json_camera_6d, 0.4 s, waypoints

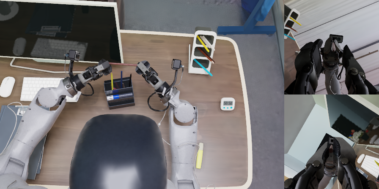R -8 -115 1009, -68 -73 -8, 4 -15 99, 6. L -134 -114 1013, 86 -51 -3, -3 1 -100, 31. Camera 1263, 0 -36 -93
{"right": {"position": [-0.008, -0.115, 1.009], "rotation": [0.733, -0.668, -0.132, 0.044, -0.147, 0.988], "gripper": 0.006}, "left": {"position": [-0.134, -0.114, 1.013], "rotation": [-0.509, -0.861, 0.002, -0.028, 0.014, -0.999], "gripper": 0.031}}

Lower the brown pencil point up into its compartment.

{"right": {"position": [-0.008, -0.115, 1.009], "rotation": [0.732, -0.668, -0.133, 0.048, -0.145, 0.988], "gripper": 0.000}, "left": {"position": [-0.116, -0.123, 1.011], "rotation": [-0.511, -0.860, 0.002, -0.032, 0.017, -0.999], "gripper": 0.032}}
